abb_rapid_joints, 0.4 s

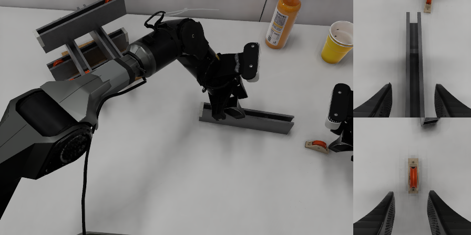R joints -11 107 -64 16 53 -95, 336 -316 69, 5 24 -97, 97 -25 -1, 31. L joints -37 143 -126 -34 61 71, 391 -119 79, -7 -59 -80, -100 8 3, 42. Camera 25 -23 687, 47 5 -88, 10 -100 0
T_ROB_R: MoveAbsJ [-11.1,106.8,-64.4,15.6,53.3,-95.3], vmax, fine, tool0;
T_ROB_R: g_MoveTo 31.1;
T_ROB_L: MoveAbsJ [-36.8,142.6,-126.2,-34.3,61.2,71.1], vmax, fine, tool0;
T_ROB_L: g_MoveTo 41.7;

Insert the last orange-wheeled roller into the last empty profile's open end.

T_ROB_R: MoveAbsJ [-11.3,108.0,-64.2,16.0,52.2,-96.6], vmax, fine, tool0;
T_ROB_R: g_MoveTo 30.2;
T_ROB_L: MoveAbsJ [-36.8,142.5,-126.2,-34.3,61.2,71.1], vmax, fine, tool0;
T_ROB_L: g_MoveTo 41.8;
